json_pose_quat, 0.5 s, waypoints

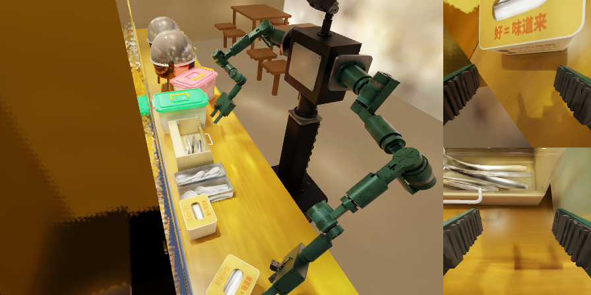R 438 -257 142, 61 -2 -79, -1 -100 1, 71. L 549 779 139, 57 0 -82, -66 -61 -45, 79. Camera 802 1058 1012, -23 -74 -63, -95 30 0
{"right": {"position": [0.438, -0.257, 0.142], "rotation": [0.008, 0.946, -0.005, 0.325], "gripper": 0.071}, "left": {"position": [0.549, 0.779, 0.139], "rotation": [0.130, -0.855, 0.424, -0.268], "gripper": 0.079}}

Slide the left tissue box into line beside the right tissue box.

{"right": {"gripper": 0.072}, "left": {"position": [0.548, 0.789, 0.134], "rotation": [0.129, -0.861, 0.411, -0.269], "gripper": 0.080}}
